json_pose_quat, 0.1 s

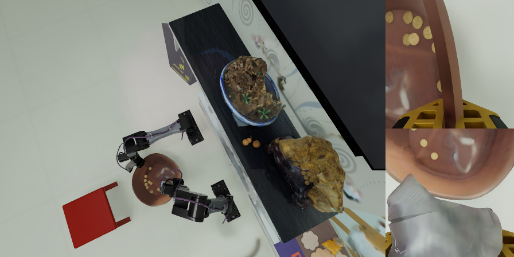R -243 -52 -137, -22 16 -96, 59 80 0, 61. L -444 189 -341, -14 -47 -87, -47 81 -36, 4. Camera -92 4 1055, 9 20 -98, 91 -42 0
{"right": {"position": [-0.243, -0.052, -0.137], "rotation": [0.129, -0.310, -0.941, -0.040], "gripper": 0.061}, "left": {"position": [-0.444, 0.189, -0.341], "rotation": [0.123, 0.218, -0.943, 0.219], "gripper": 0.004}}

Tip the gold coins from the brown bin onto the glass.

{"right": {"gripper": 0.058}, "left": {"position": [-0.445, 0.204, -0.298], "rotation": [0.122, 0.211, -0.947, 0.211], "gripper": 0.000}}
